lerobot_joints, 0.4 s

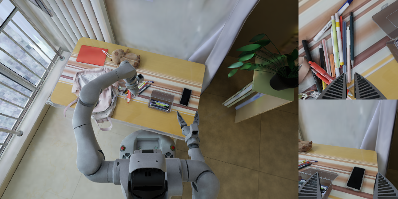R joints -128 3 9 -162 5 -16 6, 335 -265 198, 93 -1 -38, 0 -100 1, 119. L joints -43 20 111 -71 -99 70 -1, 529 100 57, 1 -3 -100, -75 -67 1, 18. Camera 52 2 1277, 33 -1 -94, -1 -100 1
{"right_j1.pos": -128.2, "right_j2.pos": 3.5, "right_j3.pos": 8.9, "right_j4.pos": -162.4, "right_j5.pos": 5.4, "right_j6.pos": -16.2, "right_j7.pos": 5.7, "right_grip.pos": 99, "left_j1.pos": -42.8, "left_j2.pos": 20.4, "left_j3.pos": 111.2, "left_j4.pos": -70.5, "left_j5.pos": -98.8, "left_j6.pos": 70.1, "left_j7.pos": -0.8, "left_grip.pos": 15}

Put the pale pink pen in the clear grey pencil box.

{"right_j1.pos": -128.2, "right_j2.pos": 3.5, "right_j3.pos": 8.9, "right_j4.pos": -162.4, "right_j5.pos": 5.4, "right_j6.pos": -16.2, "right_j7.pos": 5.7, "right_grip.pos": 99, "left_j1.pos": -45.9, "left_j2.pos": 19.6, "left_j3.pos": 117.9, "left_j4.pos": -71.4, "left_j5.pos": -102.2, "left_j6.pos": 66.9, "left_j7.pos": -2.3, "left_grip.pos": 15}
